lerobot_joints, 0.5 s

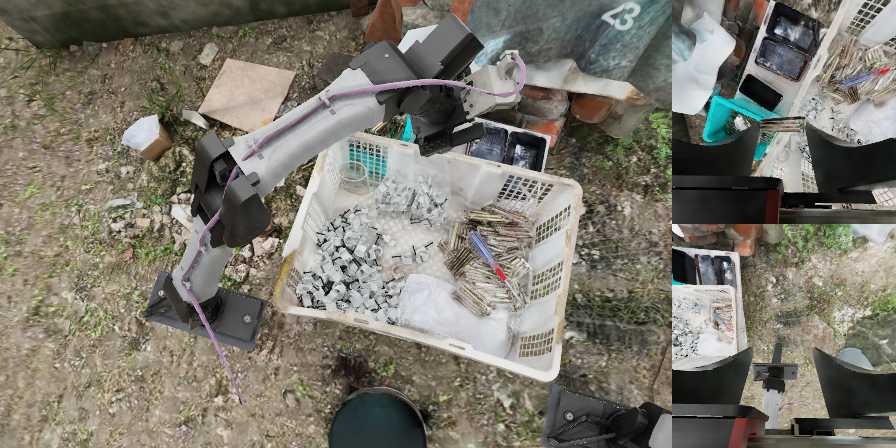R joints -11 85 111 -87 -6 -9, 276 -411 635, 49 1 -87, 0 -100 -1, 87. L joints -39 130 123 -55 12 24, 393 24 441, 22 -44 -87, -91 -41 -2, 66. Camera 53 6 1196, 18 19 -97, 27 -95 -13
{"right_j1.pos": -11.2, "right_j2.pos": 85.1, "right_j3.pos": 110.5, "right_j4.pos": -86.9, "right_j5.pos": -6.0, "right_j6.pos": -9.0, "right_grip.pos": 100, "left_j1.pos": -39.1, "left_j2.pos": 130.2, "left_j3.pos": 122.7, "left_j4.pos": -55.4, "left_j5.pos": 12.1, "left_j6.pos": 24.0, "left_grip.pos": 76}

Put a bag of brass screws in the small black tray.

{"right_j1.pos": -11.2, "right_j2.pos": 85.1, "right_j3.pos": 110.5, "right_j4.pos": -86.9, "right_j5.pos": -6.0, "right_j6.pos": -9.0, "right_grip.pos": 100, "left_j1.pos": -31.5, "left_j2.pos": 143.2, "left_j3.pos": 142.7, "left_j4.pos": -64.2, "left_j5.pos": 22.3, "left_j6.pos": 52.1, "left_grip.pos": 29}
